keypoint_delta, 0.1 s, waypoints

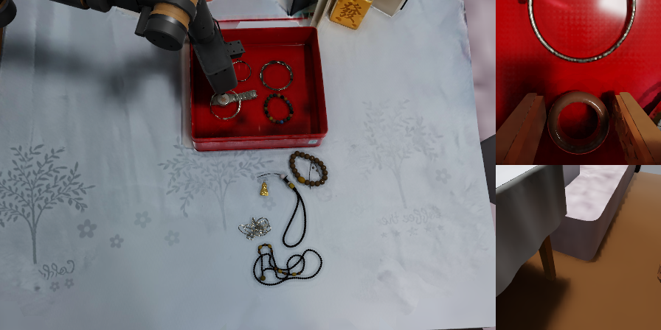R 14 667 -365, 83 38 40, 44 -2 -90, 72. L -31 735 389, 14 99 5, 38 0 -92, 30. Camera 762, 3 96 26, 100 -3 0

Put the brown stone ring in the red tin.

R500500500499500501500500501 L499500499507500492498500510
